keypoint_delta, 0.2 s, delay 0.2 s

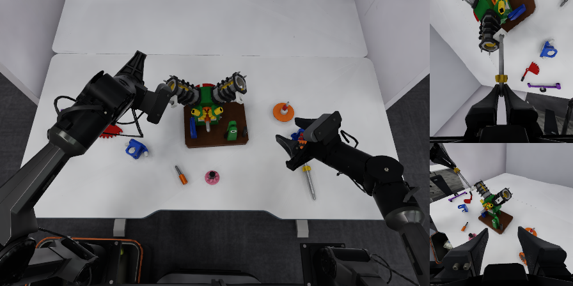R 190 613 290, -58 49 65, 75 0 66, 60. L -184 556 374, -11 78 62, -46 51 -73, 10. Camera 849, 1 92 39, 100 -2 0

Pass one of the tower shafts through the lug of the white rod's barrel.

R500500500503500503497500497 L505504500503495507494505493
